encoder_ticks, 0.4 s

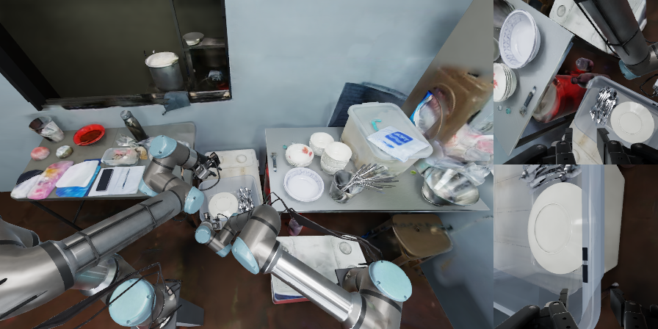R joints 144 -8 68 -175 -116 -47, 462 264 -280, 58 5 -81, -81 -8 -58, 50. L joints 53 -96 125 -150 -101 -72, 465 154 235, 28 -45 -85, -45 72 -53, 31. Camera -97 50 971, 62 -3 -78, -7 -100 -1
3686,1960,2818,54,726,1510,50,2656,959,3469,345,895,1232,31

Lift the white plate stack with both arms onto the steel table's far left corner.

3685,1960,2819,53,726,1509,46,2656,959,3469,345,895,1232,27
